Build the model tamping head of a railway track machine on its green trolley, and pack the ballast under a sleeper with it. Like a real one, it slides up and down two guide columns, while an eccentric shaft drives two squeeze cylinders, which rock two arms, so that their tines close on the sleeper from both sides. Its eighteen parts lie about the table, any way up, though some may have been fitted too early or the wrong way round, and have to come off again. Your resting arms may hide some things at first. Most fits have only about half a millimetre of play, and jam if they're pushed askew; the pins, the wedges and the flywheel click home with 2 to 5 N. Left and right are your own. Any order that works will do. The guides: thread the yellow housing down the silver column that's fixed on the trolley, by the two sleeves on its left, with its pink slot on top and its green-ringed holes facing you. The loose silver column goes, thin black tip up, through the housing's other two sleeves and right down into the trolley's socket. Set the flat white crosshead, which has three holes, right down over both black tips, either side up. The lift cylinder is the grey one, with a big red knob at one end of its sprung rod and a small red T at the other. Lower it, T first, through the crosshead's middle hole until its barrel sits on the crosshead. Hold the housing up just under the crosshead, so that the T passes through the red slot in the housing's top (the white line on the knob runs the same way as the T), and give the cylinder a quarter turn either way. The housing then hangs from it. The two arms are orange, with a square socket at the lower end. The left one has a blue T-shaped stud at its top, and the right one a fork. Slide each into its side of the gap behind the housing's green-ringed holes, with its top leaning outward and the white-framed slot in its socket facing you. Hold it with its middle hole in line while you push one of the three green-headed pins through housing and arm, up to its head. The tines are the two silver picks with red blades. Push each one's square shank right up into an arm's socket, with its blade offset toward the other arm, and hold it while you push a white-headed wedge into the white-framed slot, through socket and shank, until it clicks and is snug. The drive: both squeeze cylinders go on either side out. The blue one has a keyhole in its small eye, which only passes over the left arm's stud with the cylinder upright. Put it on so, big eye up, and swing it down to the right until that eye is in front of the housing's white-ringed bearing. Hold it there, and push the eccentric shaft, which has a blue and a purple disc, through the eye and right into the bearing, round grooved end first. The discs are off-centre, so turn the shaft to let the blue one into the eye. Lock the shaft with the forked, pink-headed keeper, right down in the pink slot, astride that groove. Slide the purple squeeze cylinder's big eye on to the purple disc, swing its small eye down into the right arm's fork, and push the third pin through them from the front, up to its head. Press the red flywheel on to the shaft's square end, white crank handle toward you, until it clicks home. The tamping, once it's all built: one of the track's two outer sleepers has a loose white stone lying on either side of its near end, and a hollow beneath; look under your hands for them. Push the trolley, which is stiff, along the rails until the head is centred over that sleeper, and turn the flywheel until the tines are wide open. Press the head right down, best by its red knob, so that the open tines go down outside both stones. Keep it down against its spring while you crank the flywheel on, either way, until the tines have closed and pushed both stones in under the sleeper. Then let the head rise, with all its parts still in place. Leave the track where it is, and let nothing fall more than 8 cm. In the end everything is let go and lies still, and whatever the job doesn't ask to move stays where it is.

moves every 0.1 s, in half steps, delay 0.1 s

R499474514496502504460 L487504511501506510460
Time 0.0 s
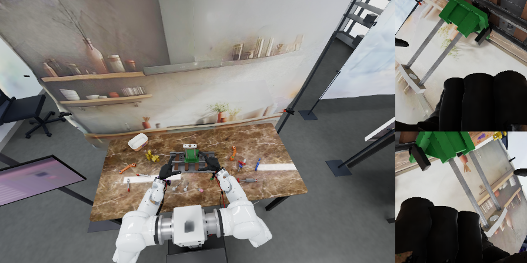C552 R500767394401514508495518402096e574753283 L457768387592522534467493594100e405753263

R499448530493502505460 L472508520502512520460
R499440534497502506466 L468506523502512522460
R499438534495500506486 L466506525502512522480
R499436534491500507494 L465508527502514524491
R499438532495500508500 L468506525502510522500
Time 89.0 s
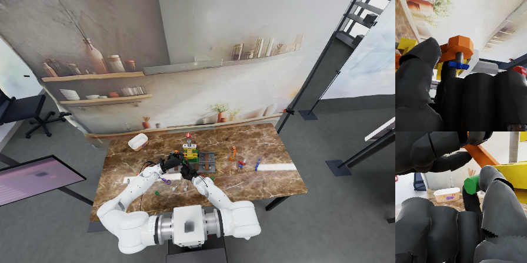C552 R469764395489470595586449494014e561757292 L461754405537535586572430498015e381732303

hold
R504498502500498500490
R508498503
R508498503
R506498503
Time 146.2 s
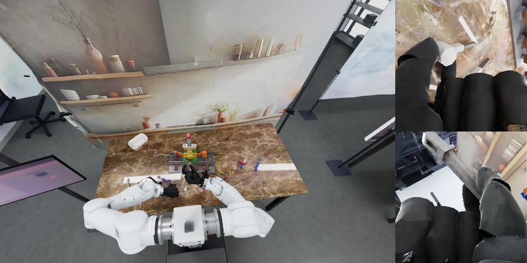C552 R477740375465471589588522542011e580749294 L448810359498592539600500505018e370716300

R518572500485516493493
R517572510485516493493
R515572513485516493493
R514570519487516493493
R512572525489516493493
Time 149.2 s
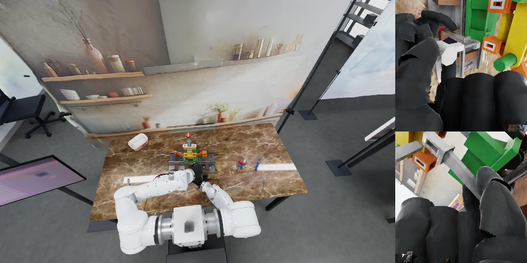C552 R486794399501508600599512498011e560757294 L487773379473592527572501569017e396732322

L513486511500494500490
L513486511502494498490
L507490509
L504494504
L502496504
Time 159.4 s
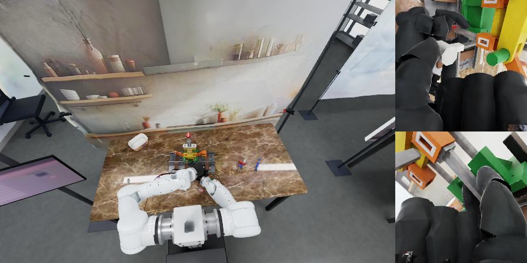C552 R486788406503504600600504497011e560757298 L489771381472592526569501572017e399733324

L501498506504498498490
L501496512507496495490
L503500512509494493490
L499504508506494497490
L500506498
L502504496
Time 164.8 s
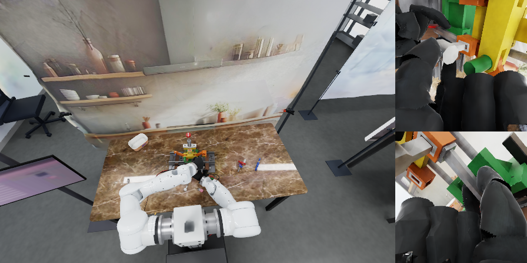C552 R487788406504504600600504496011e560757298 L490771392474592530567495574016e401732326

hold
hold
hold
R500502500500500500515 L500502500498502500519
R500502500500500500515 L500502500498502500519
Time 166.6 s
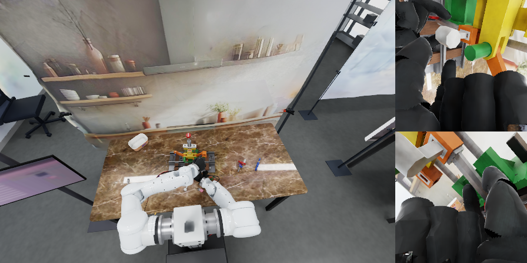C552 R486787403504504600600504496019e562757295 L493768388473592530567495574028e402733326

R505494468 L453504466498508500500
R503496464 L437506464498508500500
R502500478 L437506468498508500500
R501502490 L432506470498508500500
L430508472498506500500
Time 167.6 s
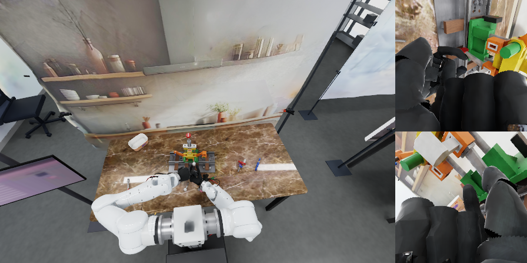C552 R487787397503504600600504496019e564756290 L466772373479593530576496565028e375722305

L426510477500506502500
L428512479498508502500
L425514481498508502500
L425514483500506502500e473456441
L425516481500506502500
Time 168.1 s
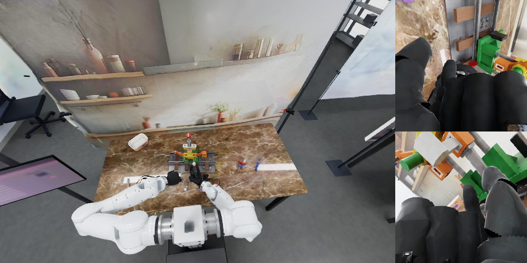C552 R487787396503504600600504496019e564756290 L449775367481593531581497559028e365710291

L425516481498506502500
L423516483498506502500
L423516487498506502500
L423518485498506502500
L425518487498506502500
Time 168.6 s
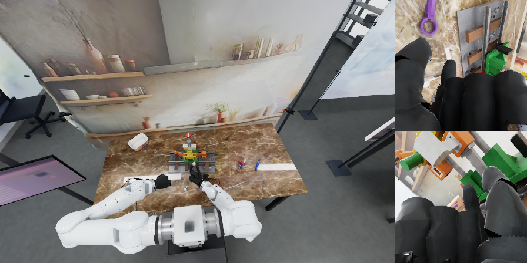C552 R487787396503504600600504496019e564756290 L432779363483594531585498553028e361699280

L423518487498506502500
L423518489498506502500
L423520489498506502500
L425520489498506500500
L422522491498506502500
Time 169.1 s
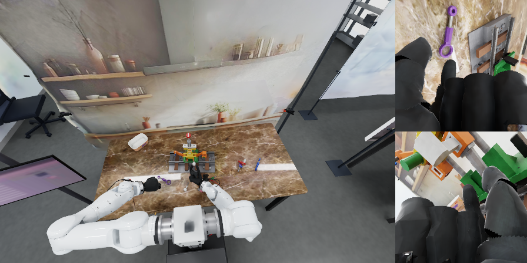C552 R487787396503504600600504496019e564756290 L415783360486594530588498547028e360692275

L422520491498506502500
L424520493498506502500
L422522493498506502500
L424522495500506502500
L426522497500506500500
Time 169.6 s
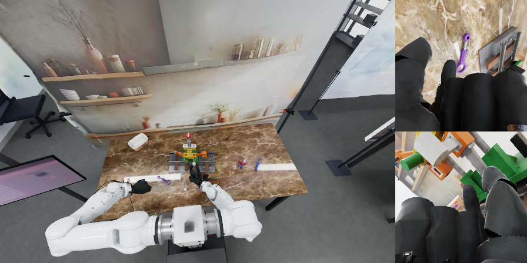C552 R487787396503504600600504496019e564756290 L396788358487595530591499541028e360691274

L428522498498508500500
L428522498498508502500
L428522502498506502500
L427520506498506500500
L433518508500506500500
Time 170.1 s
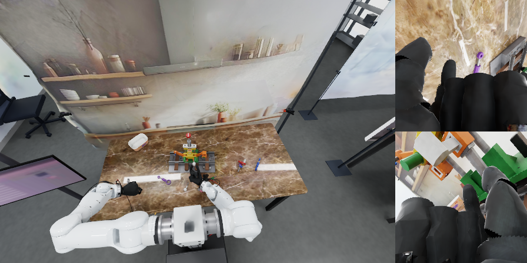C552 R487787396503504600600504496019e564756290 L379794356490595528594500534028e360695277

L455510508
L463508509502502502500
L467506507500504500500
L467506509
L471504509502502500500
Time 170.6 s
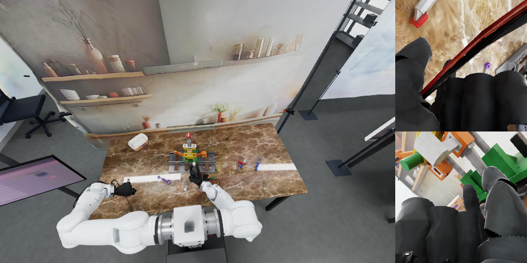C552 R487787396503504600600504496019e564756290 L368797356491596528595500531028e361701281

L477504508
L481502506
L485500507500502500500
L485500507
L487500509
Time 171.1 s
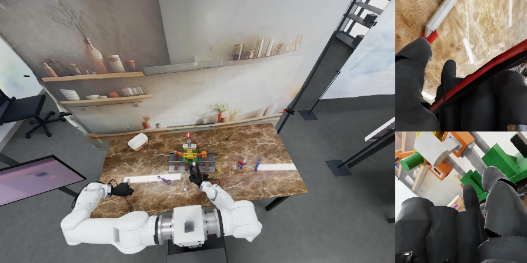C552 R487787396503504600600504496019e564756290 L363799357491596528595500530028e362704284

L487500507502502500500
L493498505
L497498506
L499496506
L500496504
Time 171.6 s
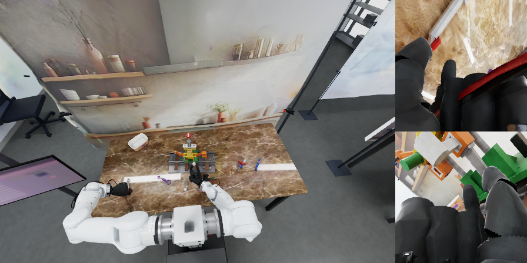C552 R487787396503504600600504496019e564756290 L361799357491596528596500529028e362705285

L500496504
L502496504
L502496504
L500496504
L500496504
L500496504
L500496504
L500496504
L500496504
L502496504
L502496504
L500498504
L500498504
L500498504
L502496504
L502496502
L502498502
hold
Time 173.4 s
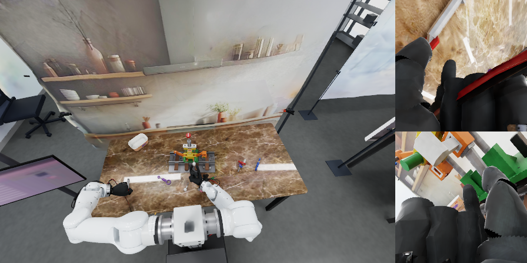C552 R487787396503504600600504496019e564756290 L362799357491596528596500529028e363706286

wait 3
L495516510
L492532517
L498534518
L497528514
L497524508
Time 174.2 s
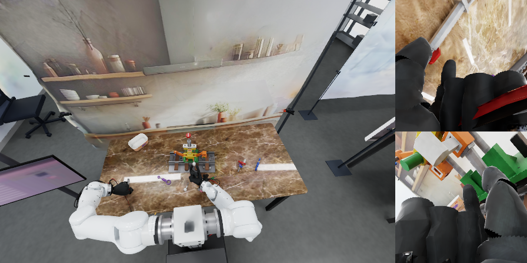C552 R487787396503504600600504496019e564756290 L360804360491595529596500529028e365710290

L497522508
L499518506
L500512504
L500512502
L500514502
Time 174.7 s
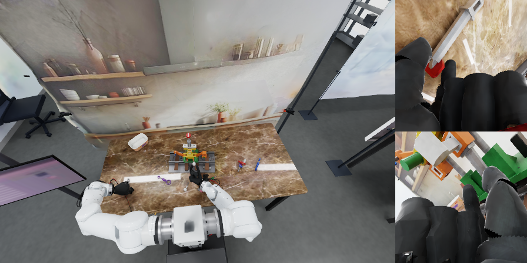C552 R487787396503504600600504496019e564756290 L360808362491595529596500529028e367715294

L502516504
L502512504
L502506502
hold
hold
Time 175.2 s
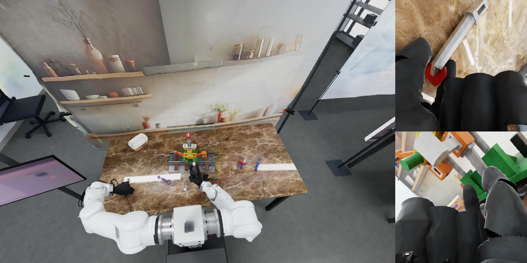C552 R487787396503504600600504496019e564756290 L359811363491595529596500529029e369717296

hold
L502502498500500500470
L502502496502498500470
L502502496502498500493
L501502494500500500493
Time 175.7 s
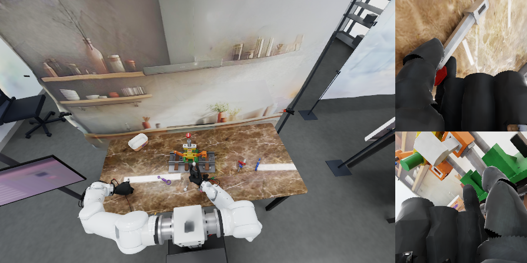C552 R487787396503504600600504496019e564756290 L360811363491595529596500530010e368717296

L500502496498500500493
L500502496
hold
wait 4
L508466497500498500493
L516432495500494500493
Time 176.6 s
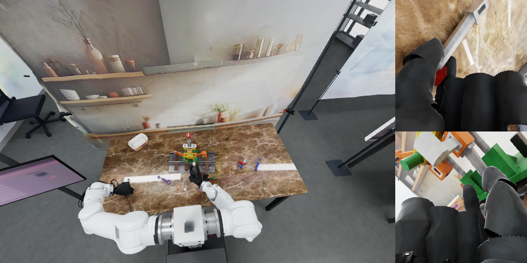C552 R487787396503504600600504496019e564756290 L360810362491595529595500530010e368715294

L541442492502488500493
L567476490502484500493
L574498483498486498493
L570498480498484498493
L572498482500480498493
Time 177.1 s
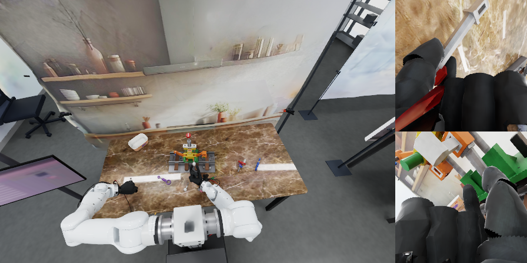C552 R487787396503504600600504496019e564756290 L372802361486595528591501542010e362703282

L570498480500484498493
L562504481498486498493
L551506487498486498493
L547506488500488498493
L537504489500490500493
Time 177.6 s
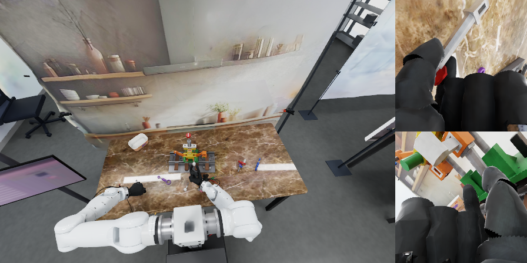C552 R487787396503504600600504496019e564756290 L386803358483595526583500555010e361699278

L523504492
L510510495
L500516498
L500518498
L500516500
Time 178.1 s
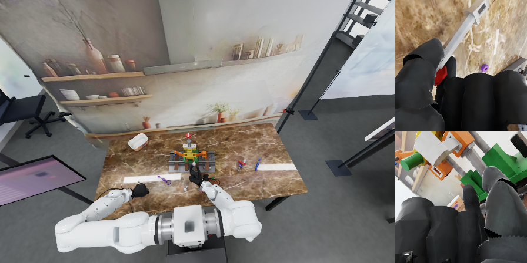C552 R487787396503504600600504496019e564756290 L390805357482595525582500558010e361699278

L500516500
L500516500
L500516498
L500510500
L500504498
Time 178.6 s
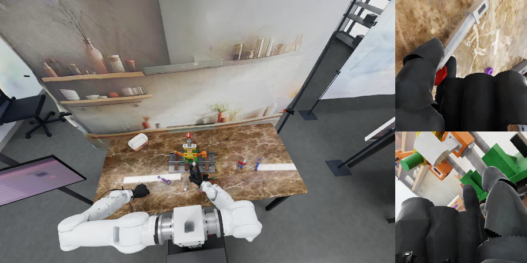C552 R487787396503504600600504496019e564756290 L390809357482595525581501558010e361702279

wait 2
L502504500
L502508500
L500510500
L500510500
L500506500
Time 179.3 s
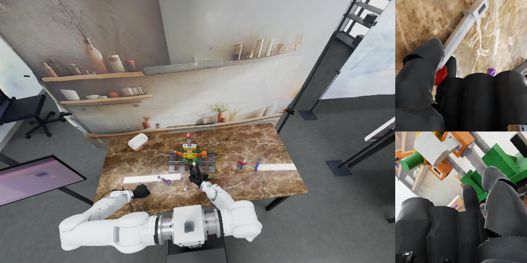C552 R487787396503504600600504496019e564756290 L390810357482595525581501558010e361703279

hold
L500500500
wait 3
L500500500500500500516
L500500500500500500516
L500500500500500500512
hold
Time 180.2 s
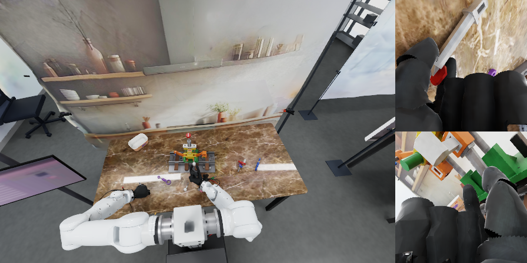C552 R487787396503504600600504496019e564756290 L390811357482595525581500558019e361703279

hold
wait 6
R465476487512490495516 L498468504500500500507
R430454474523480490516 L495438508498500500507
R420448471525476492508 L493440515493498493505
R430454476521480494500 L495464514487500489500
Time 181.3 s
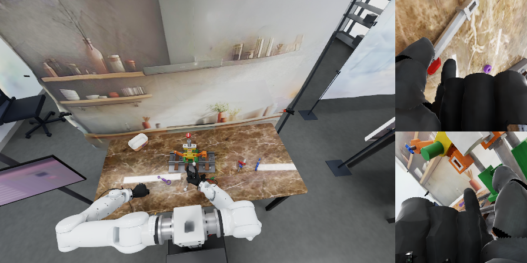C552 R479782393495494600600499505033e564756292 L390805357483596522582501558025e361700278

R438460478519482494500 L495478510485500487500
R438458476519482494500 L497484512485498487500
R438458476519482494500 L497488510483498486500
R436458476519482494500 L499490510483498486500
R436460474521480494500e480504516 L497490512483498486500
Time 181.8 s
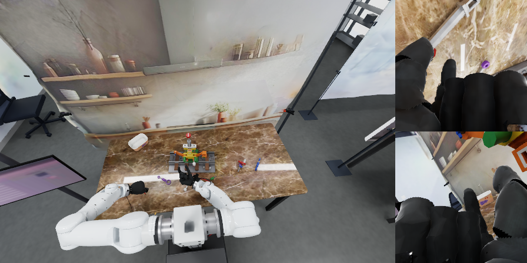C552 R464772388479479595598490519034e562757297 L390801357495600506582501558026e361700280

R438460470523480492500e480502516 L499490510481498484500
R448466475519484494500 L497490510483498486500
R449468467521482494500 L497490512481498484500
R446470457525480492500 L499490510478500482500
R459478466519486494500 L497492512485498489500
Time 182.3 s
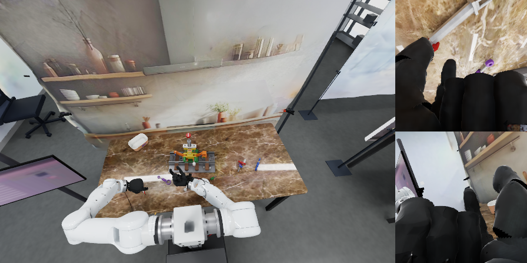C552 R450764380462463585592478532034e559757301 L390799356509599486581501558026e362705285

R463480463521486494500 L497492512485498487500
R458480452527482490500 L499492506478498482500
R467484463519486494500 L497496508485498489500
R467484463519486494500 L497498510
R460482452525482490500 L498498504
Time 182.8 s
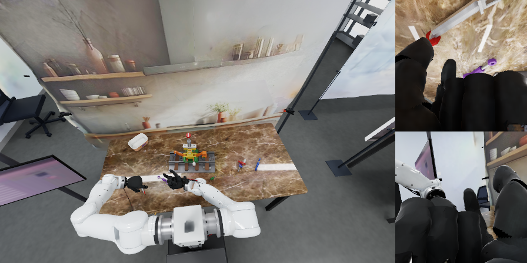C552 R441760371449452572586466538034e558756305 L390798357520594472581500559026e365710292

R469484461519484494500
R467484461521484494500
R460482452527482490500
R469484463518486496500e487500509
R467482461519486494500e485500509
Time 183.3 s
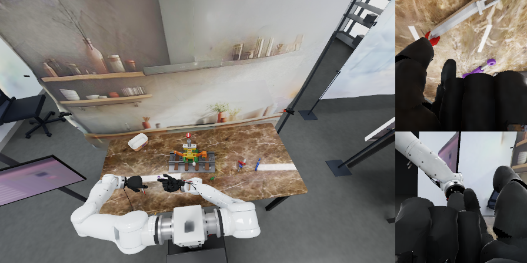C552 R433756360437444553577451541034e557755310 L390798358520594472581500559026e365710292

R460484454525484490500
R469482463518486496500
R471486461521486494500 Le499492508
R466492451529482491500 Le499490510
R465490445533478491500
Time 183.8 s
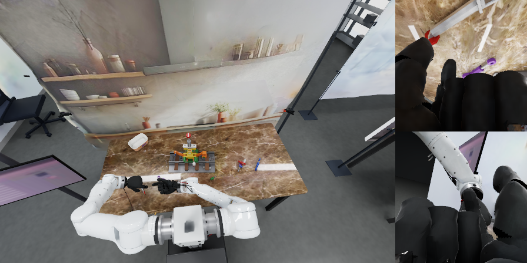C552 R425754351427440534569439539034e554754313 L390798357520594472581500559026e365710292

R473496447533480491500
R480506452533480489500
R484510450533480491500
R490514455535482491500
R494518455535482491500
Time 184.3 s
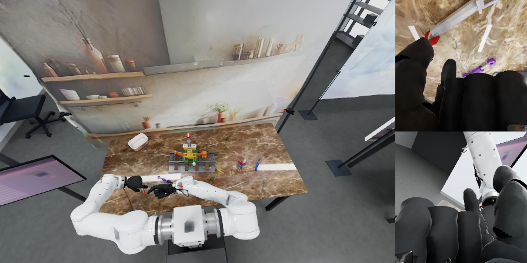C552 R420755338419442503557423529034e552751321 L390798358520594472581500559026e365709293

R496520457535482491500
R498522458535482491500
R498522456535482491500
R498522458535482491500e492490517
R499512472521488494500e493496507
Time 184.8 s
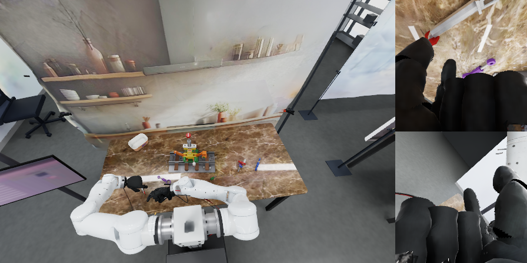C552 R419761328416452473547412510034e551747327 L390798358520594472581500559026e365709293

R498508476516490495500 Le499492508
R498512476520490496500 Le499492510
R496512476520488496500
R498508482512492497500
R499506486510494497500
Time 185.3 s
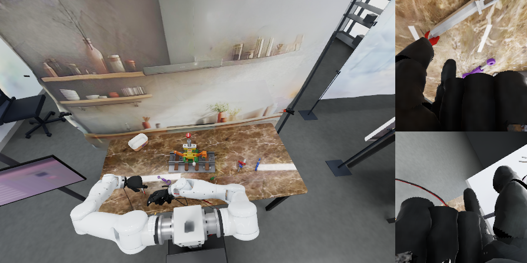C552 R419764322418461458543410499034e550746330 L390798358520594472581500559026e365708294

R501510488512494497500
R501510488514492497500
R501508486514492497500
R501508486514492497500
R501506490510494497500
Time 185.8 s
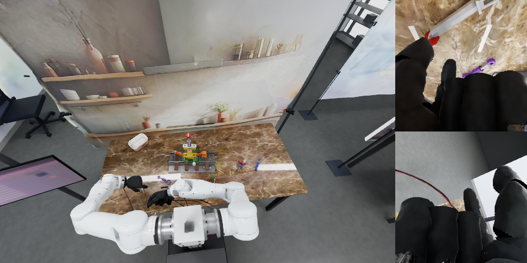C552 R419766320419468450541409491034e550744332 L390798358520594472581500559026e365708294

R499502494
hold
hold
hold
R505512492516494497500
R509524487531486495500
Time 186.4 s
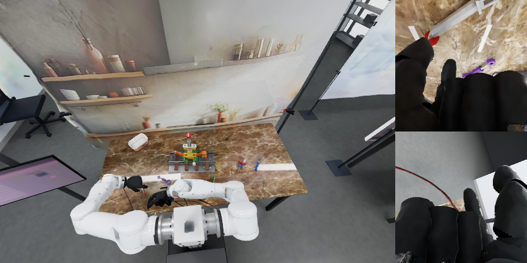C552 R419767319420472447540409487034e549743334 L390798358520594472581500559026e365708294

R513528485535482493500
R515530489535482493500
R519530494535482493500
R522532498535482495500
R524532502535482495500
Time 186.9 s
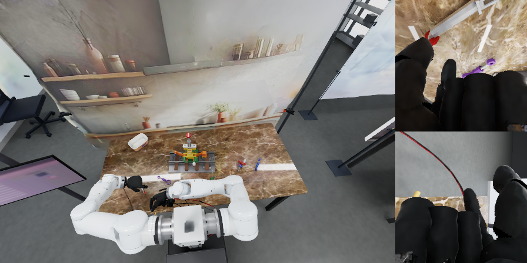C552 R423775317428495431539415466034e548737340 L390798358520594472581500559026e365708294

R526534504535482493500
R526534504535482495500
R526534504535482495500
R528534505535482495500
R525532508537482495500e499482514
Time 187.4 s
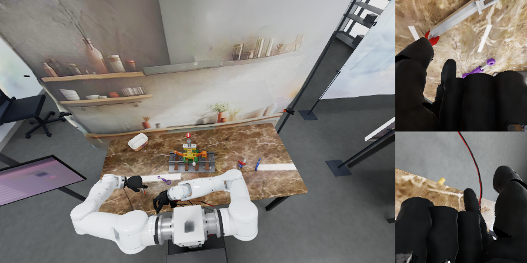C552 R429783318440522423542427447034e548731345 L390798358520594472581500559026e365707294

R527532510535482493500e499482512 Le499492508
R527530510533482493500 Le499492510
R529526515535482495500
R529524517535480495500
R532524523535480495500
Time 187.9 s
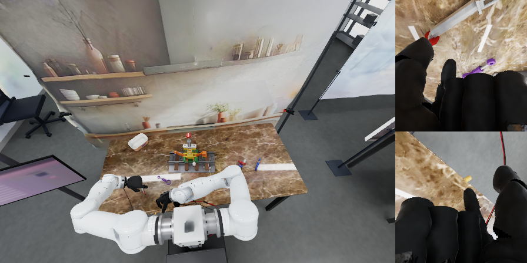C552 R435790321454548426549444433034e548725349 L390798358520594472581500559026e364706295

R534522527535480495500
R534518529533478495500
R535516533533478495500
R537514537533478495500
R537516537533478495500
